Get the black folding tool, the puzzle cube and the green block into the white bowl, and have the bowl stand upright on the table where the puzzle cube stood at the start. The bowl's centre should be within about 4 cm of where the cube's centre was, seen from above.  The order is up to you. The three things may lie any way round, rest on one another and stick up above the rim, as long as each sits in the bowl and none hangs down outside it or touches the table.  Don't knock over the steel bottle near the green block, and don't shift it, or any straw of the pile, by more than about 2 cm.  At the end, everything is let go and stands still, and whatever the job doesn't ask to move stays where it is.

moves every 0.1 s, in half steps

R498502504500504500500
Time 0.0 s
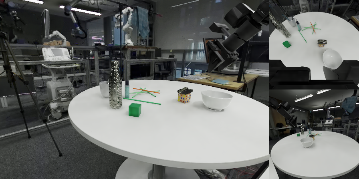C515 R588517405462570561585499553073

R498506510500508500500
R496512520500516500500
R494520526499522498500
R492532536496532498500
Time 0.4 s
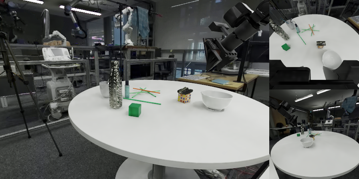C515 R587516408465567565588500548073

R491542545495538497500
R489548552495548497500
R490548556496554495500
R493546559497558497500
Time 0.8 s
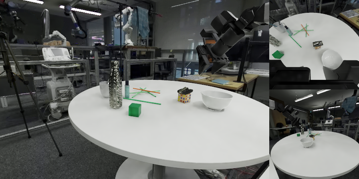C515 R584522415479569569596500529073

R494546561499560498500
R495544562499560498500
R492544562500560497500
R493546559500560497500
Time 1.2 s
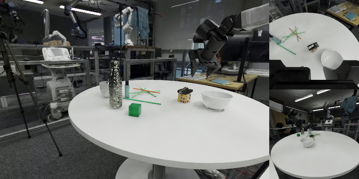C515 R581527425499569572600499502073

R494550555500562497500
R494550555502562499500
R491550557502560499500
R495538541504544499500
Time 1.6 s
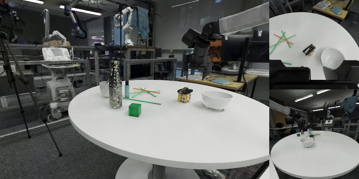C515 R580532434520570569596498474073

R493536538504540499500
R495534531503536497500
R490536535504534499500
R492542528500530497500
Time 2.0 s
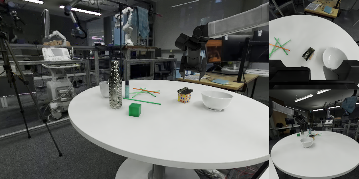C515 R579534439532568566591499458073

R494542524500526497500
R493538522500522497500
R496536517499520496500
R498534513499514496500
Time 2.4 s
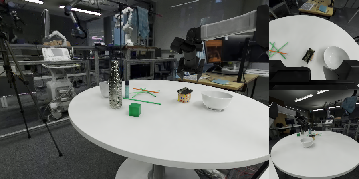C515 R577536442538568563586500449073

R498534513499514496500
R499536511498514494500
R499538514498514494500
R499538508498510494500
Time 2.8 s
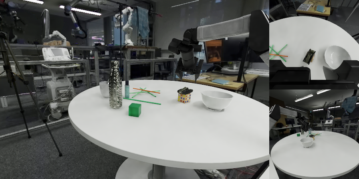C515 R577536444541568561583501444073

R501536504495506494500
R504532502495504494500
R504532502495504494500
R504534499493502492500
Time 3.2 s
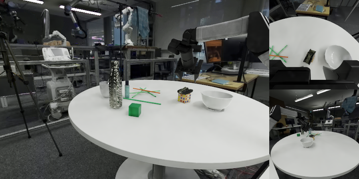C515 R576536444542568561582501442073

R504534499493502492500
R504530499495502494500
R504518499
R504506499
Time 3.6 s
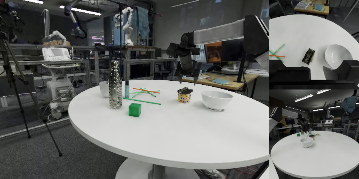C515 R577540444544568559581498442073

R503502497
R503502497
R502504499
R502504499
R500504497
R500504497
R502504499
R503504497
hold
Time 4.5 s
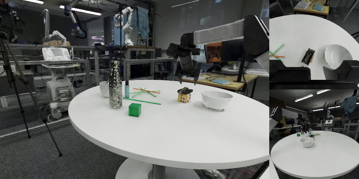C515 R577541444544568559581497442073

hold
R498496501
R498496501
R498496501
R498496501
R498496501
R498496501
R501496510503500497500
R503498519505502496500
R506498537509502495500
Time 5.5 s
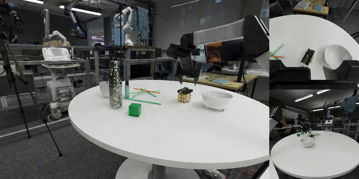C515 R577541445545567559581498441073

R506502553512504492500
R509504563514504488500
R519506571514506485500
R522510568513506484500
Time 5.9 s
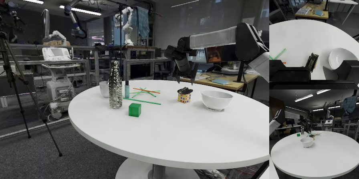C515 R577542454548561563580499440073

R523514564513506484500
R520524548510504487500
R516532534507504489500
R513526518501502492500
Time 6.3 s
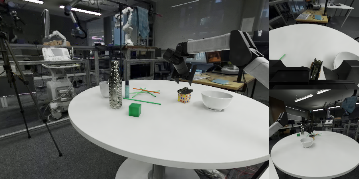C515 R578544461552555566578501438073

R514534507498500491500
R512540505496500493500
R516544497492500491500
R514528498493500492500
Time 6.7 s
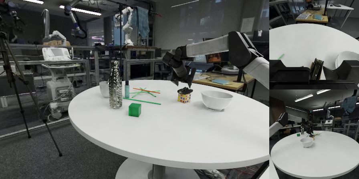C515 R578548462552554566578501438073

R513528500495500494500
R513530500495500494500
R514532498495500494500
R514532498495502494500
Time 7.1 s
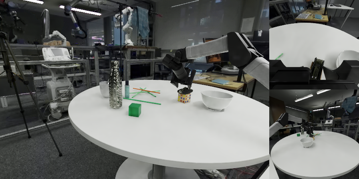C515 R578551462552554566578500438073

R514526498495502494500
R513520500496500495500
R513520500496500495500
R513518497493500495500
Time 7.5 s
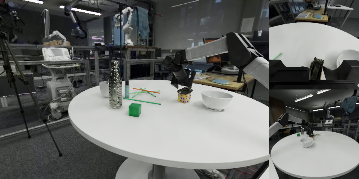C515 R578553462553553566578500438073

R511510498495500497500
R510508499
R510508499
R507508499
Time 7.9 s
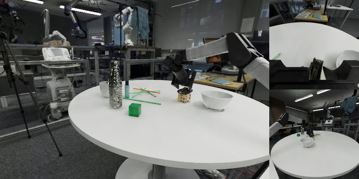C515 R579553462553553566578499437073

R503508497
R500508497
R497506497
R497506497
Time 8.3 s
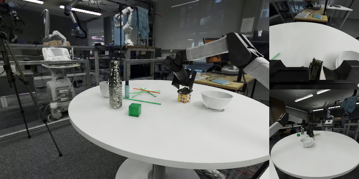C515 R580553462554554565578498437073

R497506500
R497506500
R497506500
R497504500
R497504500
hold
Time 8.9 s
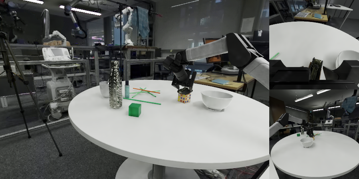C515 R580554462554554565578497438073

hold
hold
hold
R498498501500500500460
R498498501500500500460
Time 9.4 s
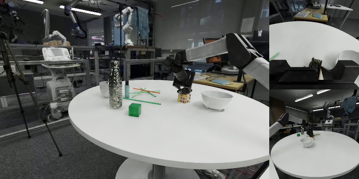C515 R580554462554554565578497438050

R498498501501500502460
R497494503503500500460
R498496501503500500461
R498496501503500500461
